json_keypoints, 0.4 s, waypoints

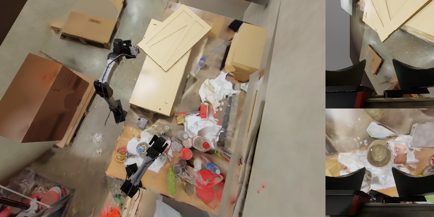R 279 -102 84, 24 19 -95, 60 -80 -1, 87. L 305 754 256, 63 55 -55, -3 -69 -72, 87. Camera 362 9 1239, 5 16 -99, 95 -31 0
{"right": {"points": [250.4, -124.6, 198.3, 247.4, -59.1, 84.4, 311.3, -145.0, 83.7]}, "left": {"points": [229.0, 689.0, 322.2, 303.6, 717.4, 217.8, 306.7, 791.5, 295.0]}}

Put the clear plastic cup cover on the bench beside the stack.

{"right": {"points": [266.9, -115.2, 189.0, 273.5, -42.3, 79.9, 337.9, -127.8, 79.2]}, "left": {"points": [229.3, 689.0, 322.1, 303.9, 717.5, 217.8, 306.9, 791.5, 295.0]}}
